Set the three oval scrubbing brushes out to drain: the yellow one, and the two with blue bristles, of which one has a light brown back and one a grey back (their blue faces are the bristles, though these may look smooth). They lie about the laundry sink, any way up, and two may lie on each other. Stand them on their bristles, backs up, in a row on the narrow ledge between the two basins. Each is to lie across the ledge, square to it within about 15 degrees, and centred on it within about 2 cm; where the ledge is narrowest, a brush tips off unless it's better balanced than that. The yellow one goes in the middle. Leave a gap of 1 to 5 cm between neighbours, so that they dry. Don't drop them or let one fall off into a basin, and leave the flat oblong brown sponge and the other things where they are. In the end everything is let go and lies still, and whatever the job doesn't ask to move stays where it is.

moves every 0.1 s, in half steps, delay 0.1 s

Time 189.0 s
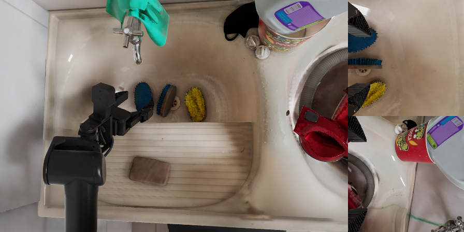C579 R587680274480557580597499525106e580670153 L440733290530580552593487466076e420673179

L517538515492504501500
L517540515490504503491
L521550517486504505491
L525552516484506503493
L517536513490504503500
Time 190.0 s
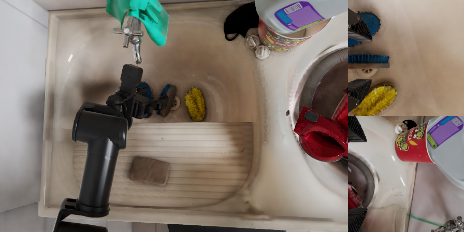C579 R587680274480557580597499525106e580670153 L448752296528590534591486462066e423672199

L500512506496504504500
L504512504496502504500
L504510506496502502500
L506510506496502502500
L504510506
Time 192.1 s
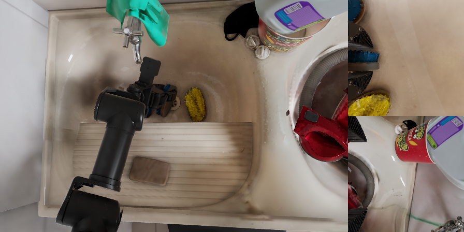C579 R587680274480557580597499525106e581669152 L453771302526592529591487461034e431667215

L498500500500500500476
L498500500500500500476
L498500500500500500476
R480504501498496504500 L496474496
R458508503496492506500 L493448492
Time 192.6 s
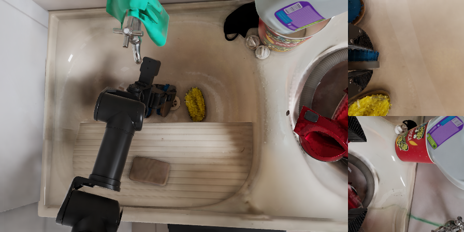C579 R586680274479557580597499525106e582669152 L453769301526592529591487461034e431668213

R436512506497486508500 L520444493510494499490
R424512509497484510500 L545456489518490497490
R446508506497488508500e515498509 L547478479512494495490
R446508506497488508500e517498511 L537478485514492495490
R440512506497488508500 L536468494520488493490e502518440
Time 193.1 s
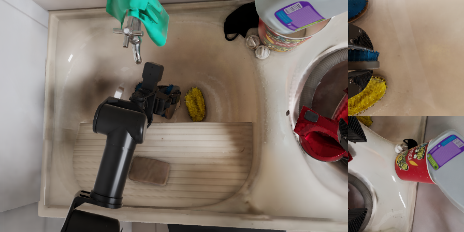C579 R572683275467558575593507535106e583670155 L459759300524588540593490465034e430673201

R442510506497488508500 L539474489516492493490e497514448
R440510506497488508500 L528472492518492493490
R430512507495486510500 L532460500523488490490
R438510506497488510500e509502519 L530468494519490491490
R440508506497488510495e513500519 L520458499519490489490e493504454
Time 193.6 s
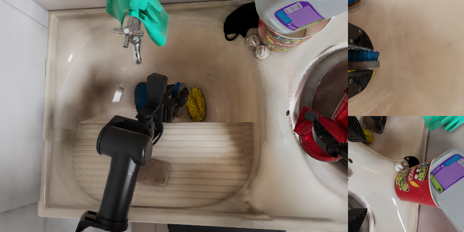C579 R556686276454557568588517545106e584671159 L468751299526578557595489471034e431676188

R436514506495486508495 L511442509523488486490e483500455
R442510506497486508500 L505452508517492489490
R440510506497486508495 L508450501515492487490
R432512505497486510500 L508432505519490483490
R438508504497488508500 L512442503517492485490e486496469
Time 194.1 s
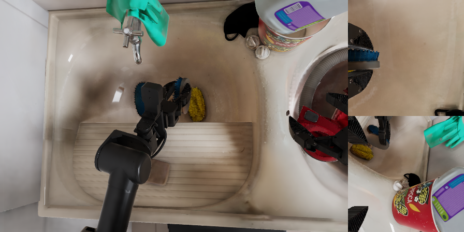C579 R542689277443556561581525553100e585671164 L470736301530563572596481477034e430676178

R440508504497488508495 L514444499513492483490e480494473
R434510506497486510500e504502530 L518438495513494481490
R436510506497486510500e506502528 L520438495513496481490
R444512506497488508500 L522440493511496481490
R440510506497488508500 L529436488509496477490
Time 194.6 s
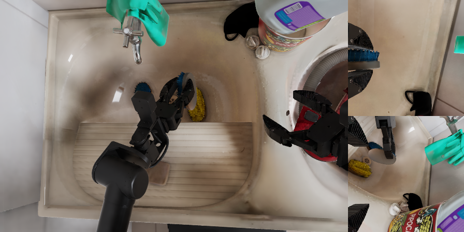C579 R528692279433553553573532560095e584673170 L475722300535550579593469479034e429675170

R436508504497488508500 L533434488508496475490e486494477
R436506504497486510495 L531434486508496475490e479492479
R434508504497486510495e502500534 L531436484509498479490
R442510504497488508495e502500534 L533440484507498480490
R464508502496492504500 L521460491505498486490
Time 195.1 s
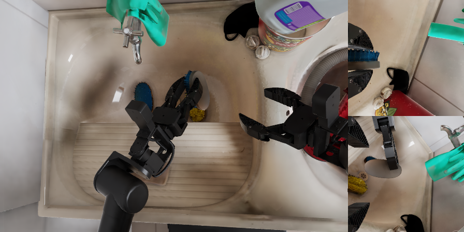C579 R513695280424549543564540566091e583673177 L483706297541537583585452479034e428674165

R468504502498492504500 L516466493505498488490e482494493
R466502502498492506500 L516466493503498488490e474492498
R468502502498494504500 L517470491503500490490
R474502502498496504500 L516474493503500490490
R478500501500496504500e507496514 L512480493503500492490
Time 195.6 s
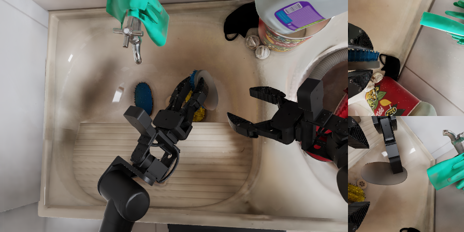C579 R507696280421547539559543568090e582674181 L486699295543530585581445479034e426673163

R482500501500496502500e511496513 L512480495502500494490e484496501
R488502503 L510484495502500494490e478494505
R488500501498496502500 L508486497
R488502499 L508488497502500496490
R488500501 L506486498
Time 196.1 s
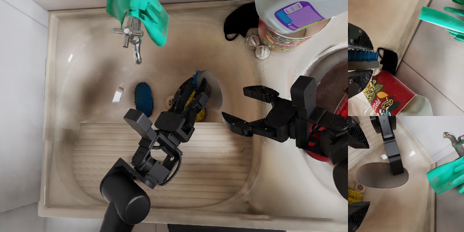C579 R504697280419546536557545569090e583673183 L488696295544527585578442478034e424673163

R486498501500498502500 L506486498502500494490
R490498501 L506490498e486496503
R494498500e511496507 L504496498e486496505
R496498500e510496505 L502500500
hold
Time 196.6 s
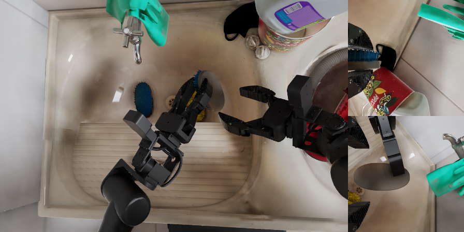C579 R503697280418545536556545569090e583673184 L489694294545526585577440477034e422672163

hold
hold
R496498498
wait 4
R481510511
R459522521498498500500
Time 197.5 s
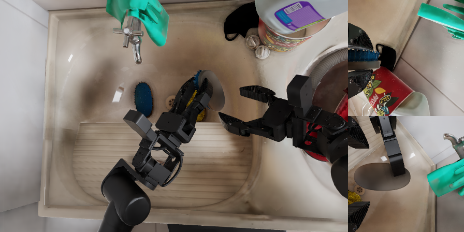C579 R501697281418545536556545570090e582673185 L489694294545526585577440478034e422672163

R453528521
R459524519498500500500
R469520514496500498500
R475516512e496496524
R485510511e507494520 Le486496505
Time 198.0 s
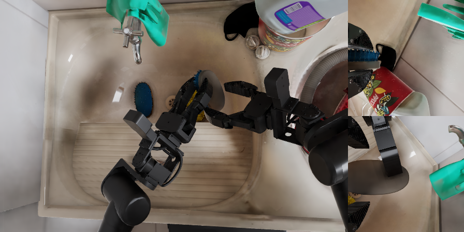C579 R491702285418546534555547569090e578674190 L489694294545526585577440477034e422672163

R494510506 Le484496507
R498506502500500500460
R500504502500500500460
R502504500498500500460
R502502500498500500470
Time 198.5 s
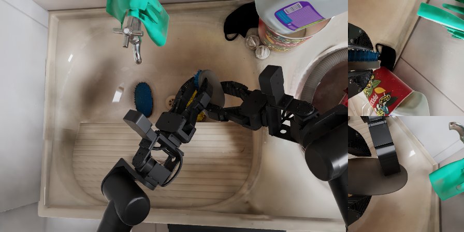C579 R491704286418547534555547569058e578674192 L489694294545525586577440477034e421672164

R500500498500500500478
R498500498500500500478
R498500498500500500478
L500500500500500500525
L500500500500498500525
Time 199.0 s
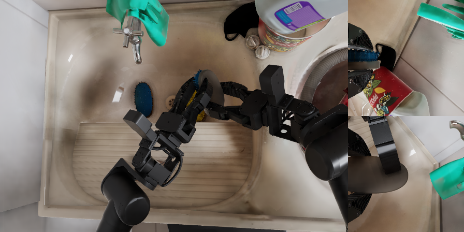C579 R491704286418547534555547569058e578674192 L489694294545525585577440477035e421672164

L500500500500498500521
L500500500500500500509
hold
hold
hold
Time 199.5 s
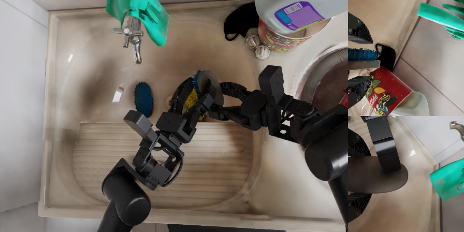C579 R490704286418546534555547569058e578674192 L489694294545525586577440478057e420671162

hold
R504498500 L489496481
R508496497 L479490461
R518492495 L472484446
R524488494 L468480438
R522490495e528492498 L472484446
R524496498503488490490e542480527 L484512475490498507500
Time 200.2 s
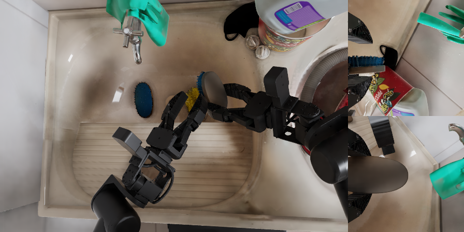C579 R493701284418546534555547569058e582672193 L483691282545526586577440478057e415667155

R532504504508478475490 L492538499483496511500
R533498512512474471490 L495542510483496513500
R531498508512472473490 L497544510483496513500e518518523
R531500508512472473490 L499544510481496511500e522520525
R533502508512472471490 L497544512481496511500
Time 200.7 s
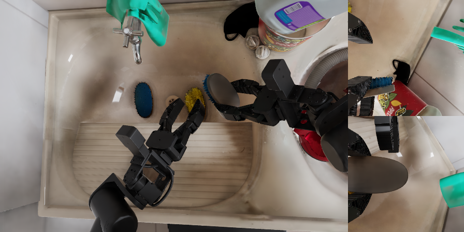C579 R501703285424562521547530583058e592664205 L481703282538545581584446490057e415668157

R531502508512472471490 L495542514481496513500
R533502508512472471490 L497544512481496513500
R533502508510472471490 L499544512481496511508
R533502508510472471490 L499546510481496511508
R539498509510474471490 L497544512481496511509
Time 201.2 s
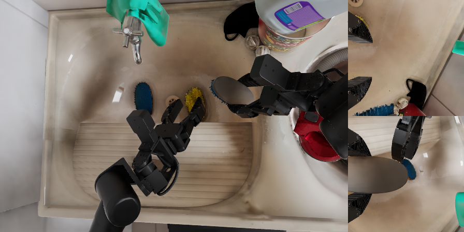C579 R509704286438578510529512595058e599651218 L479715284528563572590456503063e420672166

R545496511510474471490 L499546512481498511505
R557488514508476469490 L497548514481498511506
R567482514506476466490 L497550512481498509505
R573478515504480468490 L497548512480498507507
R575478515502484470490 L497548512480498507505
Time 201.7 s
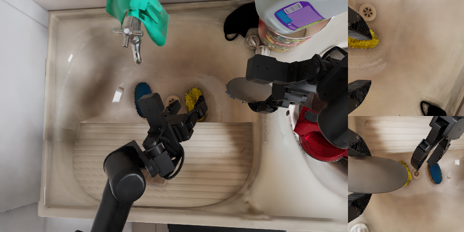C579 R523702287460591502510502600058e603638227 L478728286521578560593466512071e425675177

R557484512503490478490 L499532510486498505500
R553492512503492480490 L499538510486500505500e497498544
R561500510501490478490 L497552510480500505500e498496556
R551524511501492482490 L489560515476500508507
R533546508499496488490 L493558515476500506507
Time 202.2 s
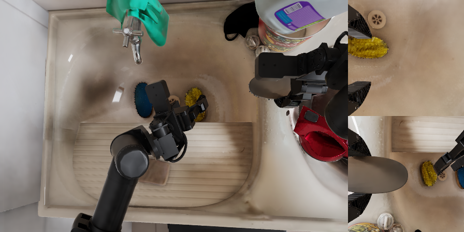C579 R537702290477597501501499600058e606630231 L476741288516587546595473518075e427675188

R516554501 L495556514478500505508
R506546500e493526490 L495552512478500505505
R502528500e495522492 L499532508486500503500e499488548
R498518496 L501524508488500503500e495486544
R500512502 L494528506486502507500
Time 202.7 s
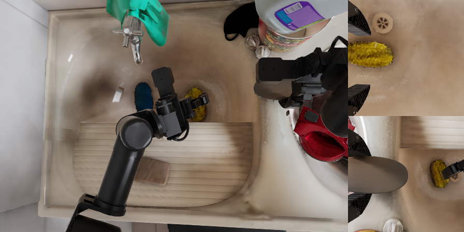C579 R539711290480598500500501600058e604632230 L475752290513594531596480522083e431673201

R500512502 L497526508488502505500
R500508502 L502514506492500503500
R500504502 L500514502492500503500
R500504502 L502512502492500503500e498486530
R502504502 L500512504492500503500e496486530
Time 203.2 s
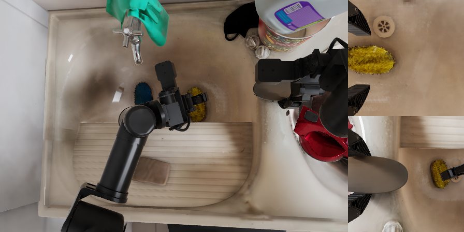C579 R539713290480598500500500600058e604633230 L475757290511597522596484523083e433670209

L494512504494502504500
R502502502 L498510504494500502500
R502504502 L504510504494500502500
R502504502 L502508504
R502504502 L502504502e495490514
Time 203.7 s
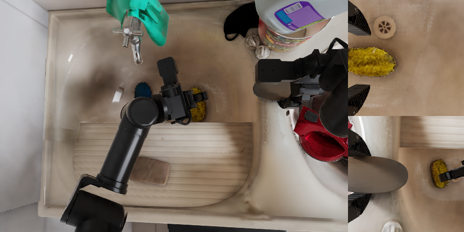C579 R539713290479598500500500600058e604634230 L474760291508598518596488524083e433668214

R502504500 Le493492511
hold
hold
hold
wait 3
R502504500500500500516 L502528506498500502500
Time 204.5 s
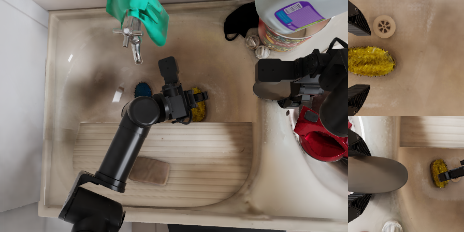C579 R539713290479598500500500600058e604634230 L475760291508598518596488523083e433667216

R502504500500500500516 L505558512
R502502500500500500514 L506544506
R500496500500500500506 L504538506
R502494500 L507546512500502500500
R504480502 L506544506
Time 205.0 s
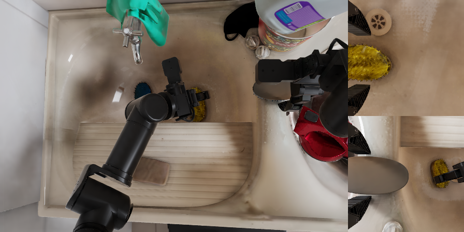C579 R539714290479598500500500600072e604633230 L476772294508598517597488523083e439664222

R508464501 L502534506498502504500
R510442503 L500524506
R512428505 L504512504
R509446507 L500506502
R502468502498502506500 L502504500500500500460
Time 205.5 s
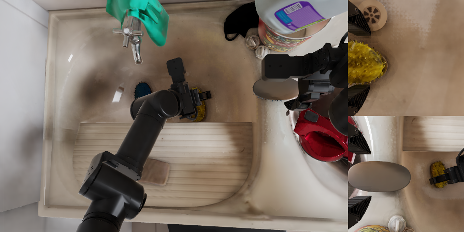C579 R542702290480598500501500600072e607629229 L476778294506599516597490523083e446660228

R497482492493506511500 L504500502500500500460
R497482492489508517500 L502500500500500500460
R497482490487510519500 L502500500502502500478e490498503
R499478490485512521500 L504500500502502500481
R497476488485512521500 L492500501500504504481
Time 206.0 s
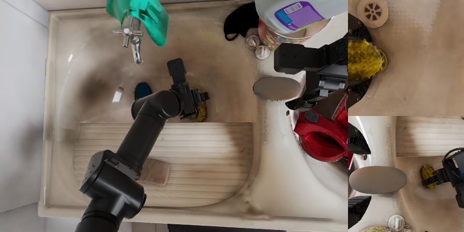C579 R540698287466594492506511599072e610629227 L477778295506598517597490522056e445660227

R499476490485514521500 L496472498500500500481
R497476488485514521500 L502444496
R497476488484512523500 L510432499507498487490
R497476488484512523500 L526430498515498479490
R502486496491508513500 L519460491509500485490
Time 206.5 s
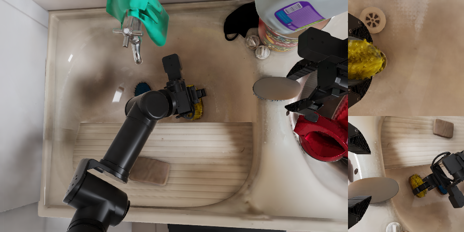C579 R539693283447583484514527595072e612630223 L475764297510597523596484523056e434664221

R502486496491508513500 L525466488509500483490
R495478490487510519500 L532452494514498477490
R499476490485512521500 L532446496520496471490
R499476488485512521500e505518480 L540450491522496468490
R499478488484514523505e505520480 L543452489522498468490
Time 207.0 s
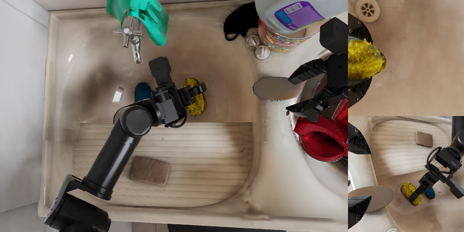C579 R539688281434573480517539590072e614632220 L479752301526588540590463522056e423668209

R495478488484514523505 L545450487520498469490
R499480490485512521505 L549446485518498467490
R499482492485510521500 L555442482518498467490
R502490496491508513500 L545464479509500477490
R502490496491506513500 L547462477507502480490
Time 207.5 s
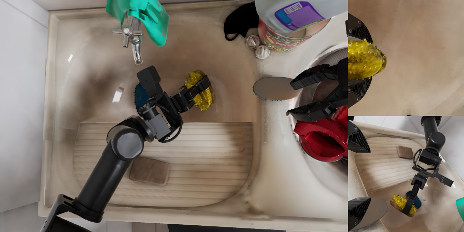C579 R538684278421557479517554583078e615636216 L485738303542571557579440516056e417670197

R500486494489508515500 L555446480510502473490
R500490494489508515500 L557446478510502473490
R500492496491508513500 L556450474506502476490
R502490496491506515500 L558444474508502475490
R502490496491506515500 L563436476508502473490
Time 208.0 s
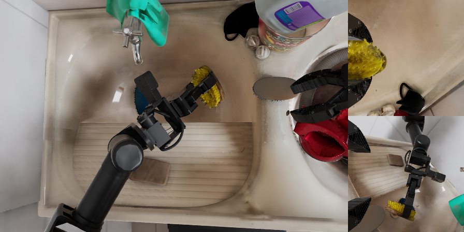C579 R537681276413545479514563576078e615638214 L492723303552555566567426508056e416671191

R502494498493504511500 L550464475503504480490e513508479
R500492496493506511506 L552462474503504480490e513508479
R498488496491506515506 L556450472506504476490
R500492496489506515505 L566436470510506471490
R500492496489508515500 L564438466510508471490
